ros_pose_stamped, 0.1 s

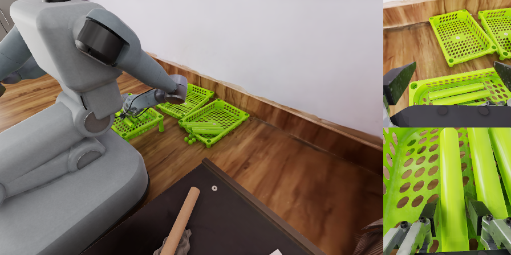R 218 282 75, 3 67 -74, 99 -10 -6, 37. L 304 325 381, 79 -23 -57, -28 -96 -1, 101. Camera -249 -723 866, 58 49 -66, 64 -77 0
right_pose: {position: {x: 0.2183, y: 0.2819, z: 0.0750}, orientation: {x: -0.699, y: -0.618, z: -0.249, w: 0.260}}
right_gripper: {position: 0.0374}
left_pose: {position: {x: 0.3036, y: 0.3252, z: 0.3808}, orientation: {x: 0.876, y: -0.126, z: 0.462, w: 0.063}}
left_gripper: {position: 0.1014}

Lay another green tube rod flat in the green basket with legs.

right_pose: {position: {x: 0.2185, y: 0.2814, z: 0.0745}, orientation: {x: -0.700, y: -0.618, z: -0.249, w: 0.258}}
right_gripper: {position: 0.0447}
